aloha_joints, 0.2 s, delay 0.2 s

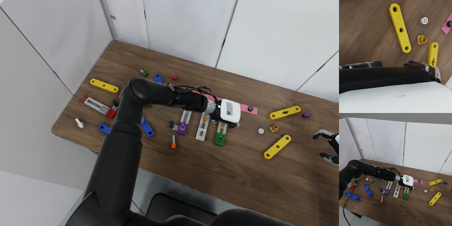R joints -3 -61 8 -12 -32 -10 14, 413 -342 129, 14 31 -94, 79 54 30, 47, tips -49 123 171, -44 187 168, -39 122 101, -55 121 97, -76 122 92. L joints -72 24 -109 26 20 -9 16, 447 -21 17, 0 -2 -100, 1 -100 2, 49, tips 31 123 178, 29 189 176, 27 120 107, 46 120 106, 67 124 106. Camera 56 99 807, 42 13 -90, 31 -95 0
[-1.253, 0.423, -1.895, 0.447, 0.351, -0.165, 0.282, 0.51, 0.031, 0.123, 0.178, 0.029, 0.189, 0.176, 0.027, 0.120, 0.107, 0.046, 0.120, 0.106, 0.067, 0.124, 0.106, -0.050, -1.066, 0.138, -0.206, -0.552, -0.181, 0.237, 0.49, -0.049, 0.123, 0.171, -0.044, 0.187, 0.168, -0.039, 0.122, 0.101, -0.055, 0.121, 0.097, -0.076, 0.122, 0.092]

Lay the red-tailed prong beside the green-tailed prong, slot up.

[-1.275, 0.437, -1.889, 0.414, 0.339, -0.153, 0.254, 0.61, 0.031, 0.123, 0.178, 0.029, 0.188, 0.176, 0.027, 0.120, 0.107, 0.046, 0.120, 0.106, 0.067, 0.124, 0.106, -0.055, -1.065, 0.137, -0.208, -0.548, -0.179, 0.240, 0.47, -0.049, 0.123, 0.171, -0.044, 0.187, 0.168, -0.039, 0.122, 0.101, -0.055, 0.121, 0.097, -0.076, 0.122, 0.092]
